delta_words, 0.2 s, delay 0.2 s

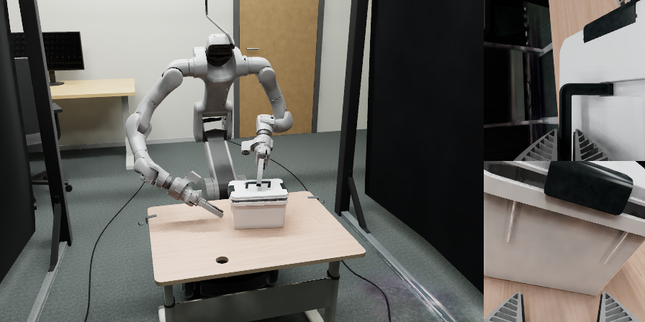R -94 857 1695, 86 50 -12, 5 -31 -95, 70. L 72 715 1697, -11 54 -84, -4 84 54, 12. Camera 904, 0 34 94, 100 0 0

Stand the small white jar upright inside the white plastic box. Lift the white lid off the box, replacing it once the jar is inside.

R right 3 near 4 tipaway 0 open 1 L left 1 down 14 away 1 tipaway 0 open 19
